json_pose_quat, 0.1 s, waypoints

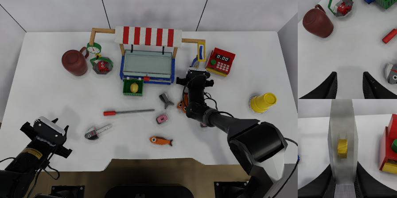R 489 -193 38, 92 -10 -37, -10 -99 1, 20. L 237 274 169, 70 -10 -70, -52 -75 -41, 31. Camera 127 2 757, 31 -1 -95, -2 -100 0
{"right": {"position": [0.489, -0.193, 0.038], "rotation": [0.033, 0.826, -0.041, 0.561], "gripper": 0.020}, "left": {"position": [0.237, 0.274, 0.169], "rotation": [0.091, -0.858, 0.341, -0.373], "gripper": 0.031}}

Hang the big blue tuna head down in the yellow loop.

{"right": {"position": [0.489, -0.192, 0.069], "rotation": [0.025, 0.825, -0.042, 0.563], "gripper": 0.014}, "left": {"rotation": [0.092, -0.857, 0.342, -0.375], "gripper": 0.032}}
